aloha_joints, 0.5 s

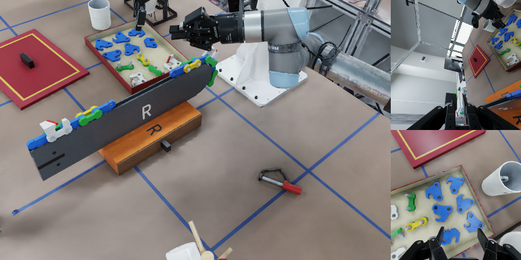R joints 16 -108 130 -77 93 107, 240 -429 87, 10 -15 -98, -49 -87 9, 78. L joints -15 -116 -109 -159 -62 59, 407 -4 348, 66 -72 -22, -31 1 -95, 19. Camera 936 621 904, -47 -46 -75, -75 66 7
[-0.270, -2.032, -1.906, -2.770, -1.075, 1.024, 0.22, 0.272, -1.883, 2.272, -1.344, 1.625, 1.867, 0.89]

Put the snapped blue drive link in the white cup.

[-0.270, -2.032, -1.906, -2.770, -1.075, 1.024, 0.22, 0.130, -1.842, 2.273, -1.353, 1.519, 2.229, 0.89]
